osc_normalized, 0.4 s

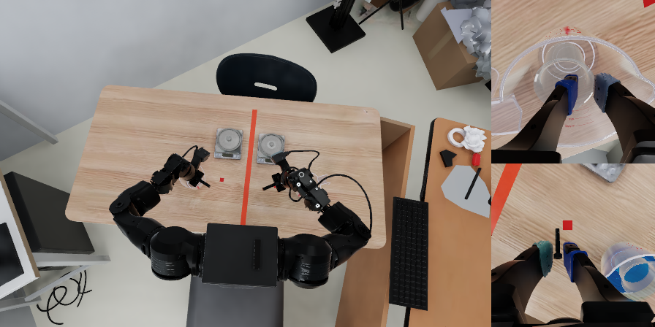R 272 -123 111, 22 19 -96, 46 -89 -7, 7. L 271 182 64, 2 -12 -99, -51 -86 10, 14. Camera -7 -4 1182, 30 0 -96, 5 -100 1

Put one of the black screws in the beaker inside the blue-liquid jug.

[-0.035, -0.278, 0.102, -0.110, 0.170, -0.130, 1.00, 0.001, -0.005, 0.005, 0.000, 0.000, 0.000, 0.71]
